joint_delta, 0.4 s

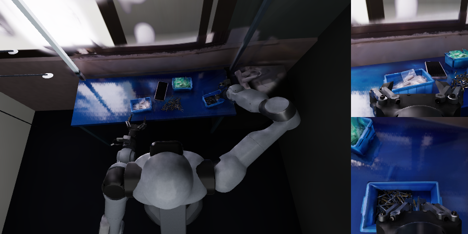R joints 55 43 -128 87 116 -21 -5, 578 -348 34, 41 14 -90, 33 -95 0, 13. L joints 101 -77 -34 -130 -10 15 2, 416 205 106, 95 -16 -25, -17 -98 -1, 90. Camera -39 -19 1201, 37 -2 -93, -4 -100 0

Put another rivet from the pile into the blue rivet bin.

R562507516587559473584501
